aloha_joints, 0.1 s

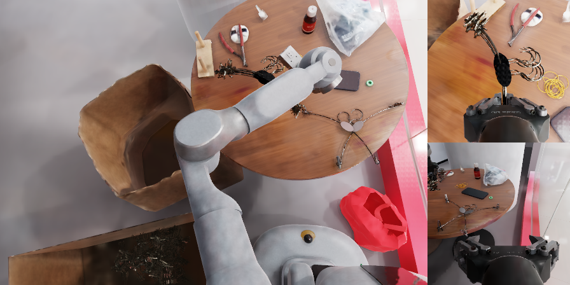R joints -122 72 72 135 20 -32 -39, 295 -341 186, 77 23 -60, 29 -96 1, 102. L joints -6 -66 63 -70 -146 -12 -80, 619 162 91, 29 31 -91, 73 -69 -1, 9. Camera 161 202 1040, 26 17 -95, 4 -99 -16
[-0.101, -1.151, 1.108, -1.224, -2.555, -0.213, -1.397, 0.09, -2.121, 1.253, 1.250, 2.357, 0.342, -0.567, -0.674, 1.00]

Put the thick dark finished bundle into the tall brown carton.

[-0.124, -1.136, 1.100, -1.260, -2.562, -0.218, -1.423, 0.00, -2.121, 1.253, 1.250, 2.357, 0.342, -0.567, -0.674, 1.00]
